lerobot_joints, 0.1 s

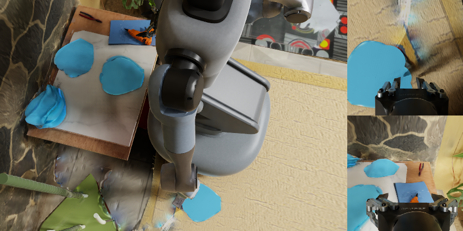R joints -111 80 30 123 7 -14 -2, 300 -199 467, 81 13 -57, 14 -99 -3, 103. L joints 72 -61 41 -31 -147 -1 1, -119 381 16, -5 1 -100, 96 -29 -5, 39. Camera -81 477 1690, 9 -26 -96, -95 -31 0
{"right_j1.pos": -111.2, "right_j2.pos": 79.7, "right_j3.pos": 29.9, "right_j4.pos": 122.8, "right_j5.pos": 7.4, "right_j6.pos": -14.4, "right_j7.pos": -1.9, "right_grip.pos": 100, "left_j1.pos": 72.1, "left_j2.pos": -61.1, "left_j3.pos": 41.1, "left_j4.pos": -30.8, "left_j5.pos": -147.2, "left_j6.pos": -1.5, "left_j7.pos": 1.5, "left_grip.pos": 38}

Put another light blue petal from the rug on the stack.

{"right_j1.pos": -111.2, "right_j2.pos": 79.7, "right_j3.pos": 29.9, "right_j4.pos": 122.8, "right_j5.pos": 7.4, "right_j6.pos": -14.4, "right_j7.pos": -1.9, "right_grip.pos": 100, "left_j1.pos": 71.7, "left_j2.pos": -62.0, "left_j3.pos": 41.1, "left_j4.pos": -29.0, "left_j5.pos": -147.2, "left_j6.pos": -0.8, "left_j7.pos": 2.0, "left_grip.pos": 39}
